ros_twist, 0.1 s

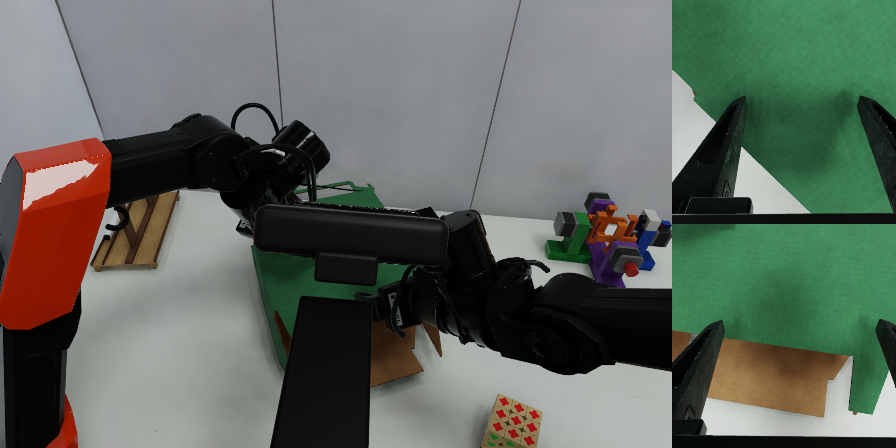R 254 -61 161, 68 49 -55, 56 -83 -3, 93. L 324 93 153, 48 -11 -87, -30 -95 -4, 69. Camera -154 -37 593, 77 10 -63, 13 -99 0

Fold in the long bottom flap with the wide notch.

right_twist: {linear: {x: -0.082, y: 0.076, z: -0.002}, angular: {x: -0.05, y: 0.02, z: -0.26}}
right_gripper: {position: 0.094}
left_twist: {linear: {x: 0.022, y: -0.027, z: 0.009}, angular: {x: -0.02, y: 0.11, z: -0.39}}
left_gripper: {position: 0.070}
